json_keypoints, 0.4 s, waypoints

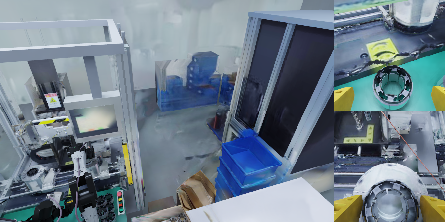R 526 -157 241, 68 1 -73, 1 -100 0, 59. L 340 -18 84, 85 -31 -43, -35 -94 0, 78. Camera -448 -399 1104, 81 -24 -53, -29 -96 0
{"right": {"points": [444.1, -158.3, 328.8, 525.4, -117.7, 241.1, 526.1, -196.8, 240.7]}, "left": {"points": [238.5, 19.2, 135.2, 323.4, -64.3, 83.7, 357.4, 28.0, 84.0]}}

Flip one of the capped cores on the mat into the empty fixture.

{"right": {"points": [445.4, -158.2, 324.3, 526.6, -138.2, 236.1, 526.8, -177.2, 236.1]}, "left": {"points": [241.7, 18.1, 131.6, 326.6, -65.1, 79.9, 360.3, 26.6, 80.1]}}
